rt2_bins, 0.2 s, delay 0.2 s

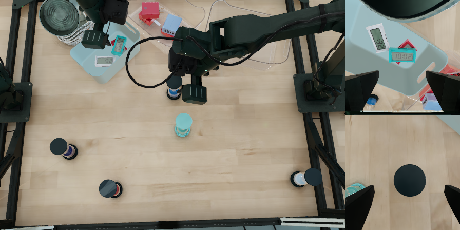R 16 -46 138, 2 46 -89, 100 -4 1, 79. L 178 152 114, -4 -20 -98, 97 -23 1, 76. Camera -308 -4 909, 27 -2 -96, -4 -100 1

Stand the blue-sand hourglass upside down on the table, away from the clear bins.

0 128 129 127 131 127 128 1 128 128 130 128 128 128 12
